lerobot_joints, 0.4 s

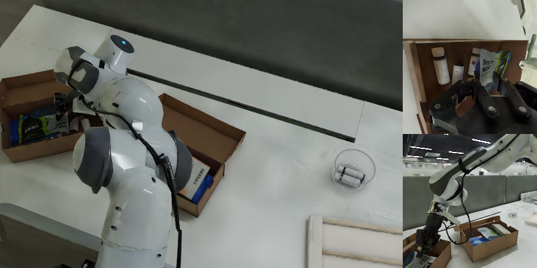R joints 7 61 33 -79 15 127 -19, 538 481 89, -38 51 -77, -44 63 64, 27. Camera -11 -160 1253, 47 17 -86, 34 -94 0
{"j1.pos": 7.3, "j2.pos": 60.9, "j3.pos": 32.7, "j4.pos": -78.5, "j5.pos": 14.7, "j6.pos": 127.0, "j7.pos": -19.1, "grip.pos": 33}

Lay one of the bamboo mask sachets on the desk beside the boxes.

{"j1.pos": 7.9, "j2.pos": 62.5, "j3.pos": 32.8, "j4.pos": -76.9, "j5.pos": 15.2, "j6.pos": 128.3, "j7.pos": -18.7, "grip.pos": 34}
